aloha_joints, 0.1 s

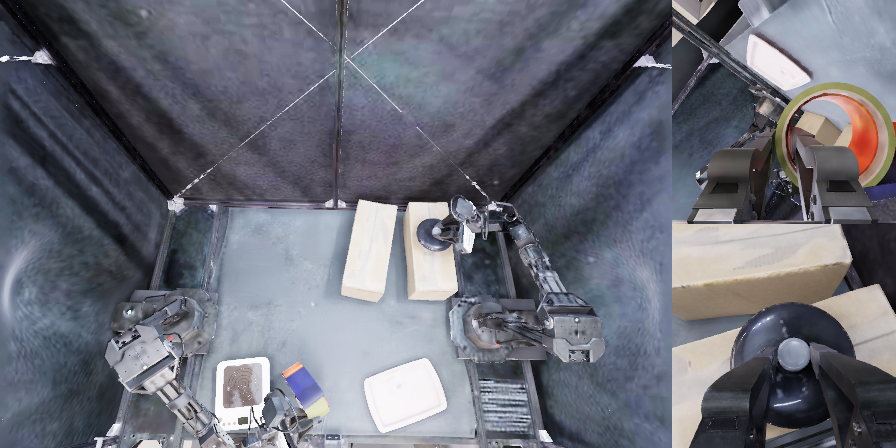R joints -90 -22 45 53 65 -96, 259 -310 192, 17 72 -67, 96 -27 -3, 25. L joints -53 22 18 81 64 -160, -247 45 135, 34 -86 -38, 69 50 -52, 11. Camera -176 11 1143, 43 -1 -90, 2 -100 2
[-0.920, 0.390, 0.318, 1.418, 1.121, -2.798, 0.18, -1.579, -0.378, 0.784, 0.928, 1.126, -1.684, 0.41]

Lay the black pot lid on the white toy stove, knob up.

[-0.873, 0.321, 0.261, 1.290, 1.089, -2.795, 0.00, -1.580, -0.391, 0.772, 0.933, 1.125, -1.689, 0.00]
